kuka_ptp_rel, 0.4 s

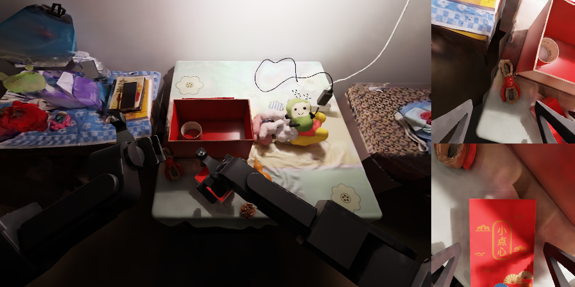R joints -13 11 55 -88 -17 -4 66, 426 22 51, 23 26 -94, 75 -66 0, 99. L joints 11 -35 -49 121 31 74 -63, 453 215 183, 52 3 -85, 30 -94 15, 76. Torso joints 20. Base. Camera 219 26 653, 50 -1 -87, 0 -100 1

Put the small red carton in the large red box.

R: PTP_REL {A1 -0.09, A2 -1.05, A3 0.46, A4 5.43, A5 0.00, A6 0.71, A7 -3.63}
R: GRIP(95.1)
L: GRIP(77.2)
